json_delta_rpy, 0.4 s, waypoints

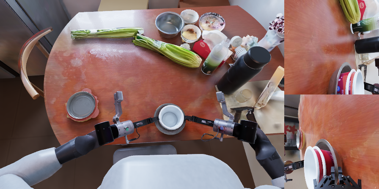R 290 -193 42, 42 77 -48, -1 -53 -85, 7. L 293 -49 44, 27 -82 -51, -1 -53 85, 7. Camera 117 26 822, 37 -3 -93, -9 -100 0

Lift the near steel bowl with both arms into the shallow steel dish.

{"right": {"position": {"x": 27.0, "y": 105.2, "z": 91.0}, "grip": 0.00}, "left": {"position": {"x": 25.3, "y": 105.2, "z": 89.3}, "rotation": {"roll": 0.0, "pitch": 0.1, "yaw": 0.0}, "grip": 0.00}}
